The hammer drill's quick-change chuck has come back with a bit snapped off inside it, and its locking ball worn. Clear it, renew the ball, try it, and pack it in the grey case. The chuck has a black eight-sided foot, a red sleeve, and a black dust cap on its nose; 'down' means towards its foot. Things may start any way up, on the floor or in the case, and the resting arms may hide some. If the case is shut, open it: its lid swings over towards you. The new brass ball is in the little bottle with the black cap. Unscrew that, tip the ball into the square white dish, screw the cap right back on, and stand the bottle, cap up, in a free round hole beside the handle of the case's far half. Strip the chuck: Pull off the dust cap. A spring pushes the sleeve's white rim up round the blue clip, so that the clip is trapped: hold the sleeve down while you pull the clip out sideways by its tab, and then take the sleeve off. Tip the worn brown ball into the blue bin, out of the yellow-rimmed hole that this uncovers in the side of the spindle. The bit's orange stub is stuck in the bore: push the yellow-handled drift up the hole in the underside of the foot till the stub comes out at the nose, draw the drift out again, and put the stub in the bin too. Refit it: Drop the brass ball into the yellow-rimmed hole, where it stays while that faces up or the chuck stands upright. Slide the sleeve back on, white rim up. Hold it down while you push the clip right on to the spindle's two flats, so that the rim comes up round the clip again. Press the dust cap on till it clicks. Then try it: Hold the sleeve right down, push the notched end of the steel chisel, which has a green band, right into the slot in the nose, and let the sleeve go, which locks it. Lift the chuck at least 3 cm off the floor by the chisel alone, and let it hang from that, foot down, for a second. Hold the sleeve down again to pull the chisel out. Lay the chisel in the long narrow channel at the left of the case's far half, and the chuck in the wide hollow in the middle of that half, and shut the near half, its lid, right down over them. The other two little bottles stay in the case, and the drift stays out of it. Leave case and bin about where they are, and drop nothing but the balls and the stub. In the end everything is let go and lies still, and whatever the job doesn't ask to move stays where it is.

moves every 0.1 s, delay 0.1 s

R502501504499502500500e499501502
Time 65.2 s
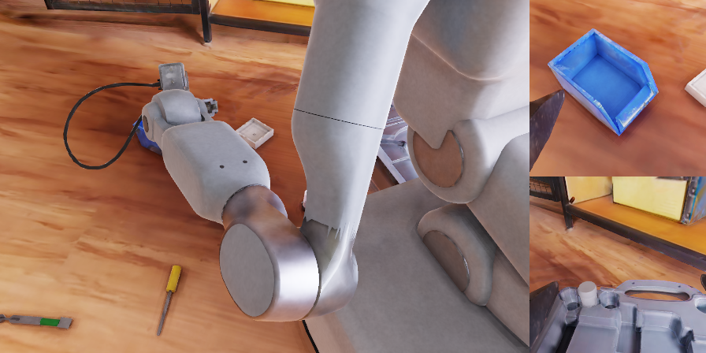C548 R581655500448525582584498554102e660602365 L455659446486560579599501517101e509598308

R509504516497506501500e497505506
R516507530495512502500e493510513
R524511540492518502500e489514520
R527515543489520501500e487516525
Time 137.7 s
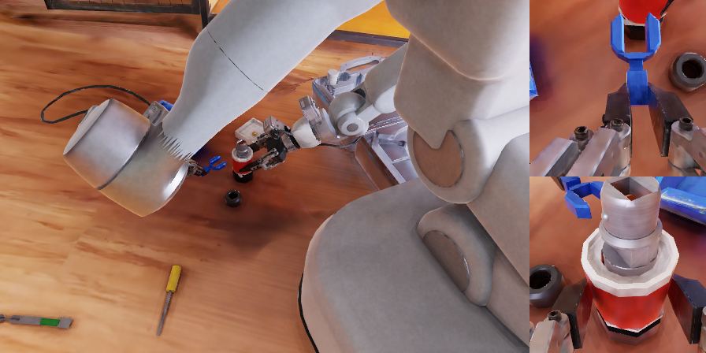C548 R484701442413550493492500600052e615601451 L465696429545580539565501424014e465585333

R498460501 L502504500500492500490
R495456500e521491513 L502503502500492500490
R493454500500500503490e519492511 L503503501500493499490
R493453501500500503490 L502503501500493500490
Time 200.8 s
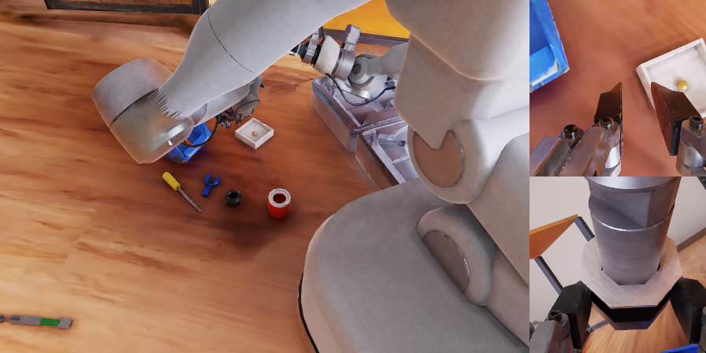C548 R492636488405471514496554584052e628609439 L479697472489586550591488540022e464589358

R500501501492494503490 L527508507496509503500
R500502501493495502490 L517508504497506504500
R501502502494497502490 L512507504498504504500
R501501501496497501490 L513507502498504502500
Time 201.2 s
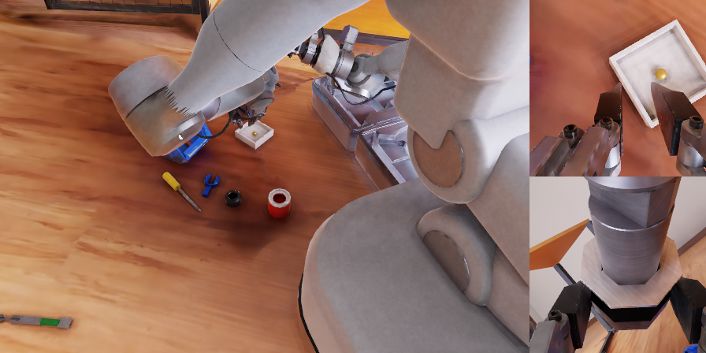C548 R492636487406468510487563577052e625609439 L488700475489588547595495531022e466592364

R500501500497497501490e497496507 L508506502498503502500
R500500501497498501490 L505504502498503502500
R499502498498497500490 L506504502499502501500
R500501498497497501490 L506503502499502501500
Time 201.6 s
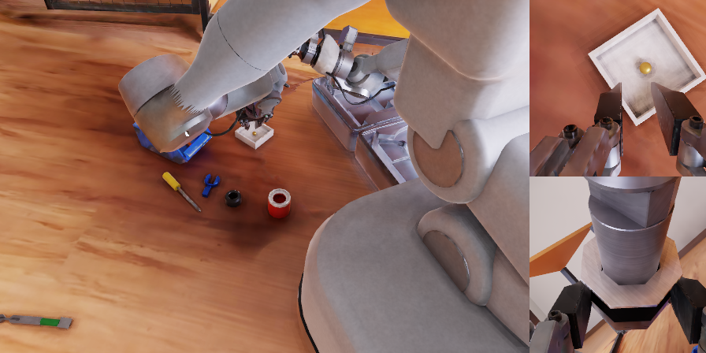C548 R492636488406467509483566573052e623608441 L492703476489589545597498526022e469594367

R500500500497498501490 L506504501499502502500
L506503502499502502500
L504503500e499498507
Le497497505
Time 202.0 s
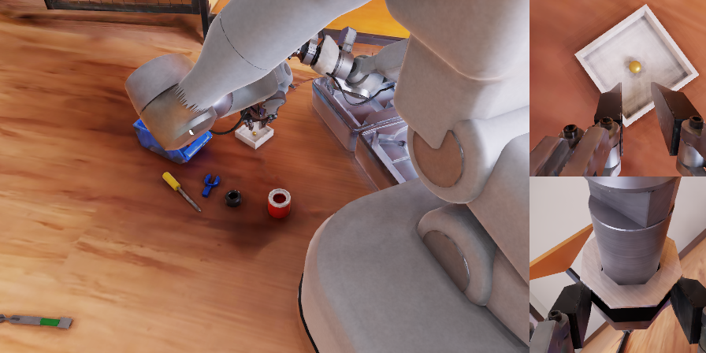C548 R492637487406466508482568571052e622608441 L495704476489589544597500523022e469594369

L498500500
L496500499
L497500498
L497501498
